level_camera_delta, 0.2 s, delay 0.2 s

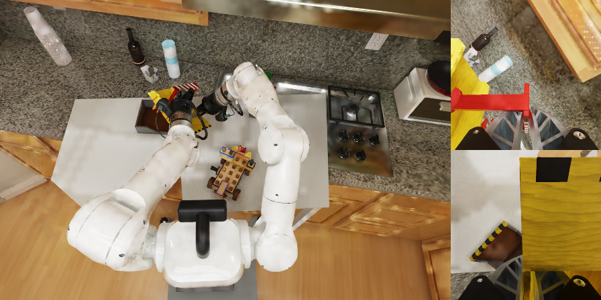R -110 859 638, -70 71 -4, -51 -54 -67, 5. L -142 710 633, -10 20 97, 55 -81 22, 5. Camera 1085, 2 88 48, 100 -2 0

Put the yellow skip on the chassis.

R500500500500500500495 L492513498499499500495
